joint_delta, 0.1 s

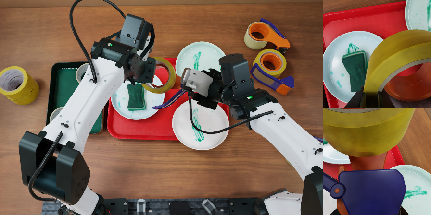R joints 22 88 52 -11 -21 -48, 354 -45 151, 47 57 -67, 88 -33 33, 39. L joints -22 101 88 -57 0 -9, 379 104 185, 32 -13 -94, -21 -98 6, 11. Camera 27 36 890, 33 1 -94, 0 -100 -2

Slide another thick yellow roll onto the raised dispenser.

R500500500500500500461 L504527512503507510489
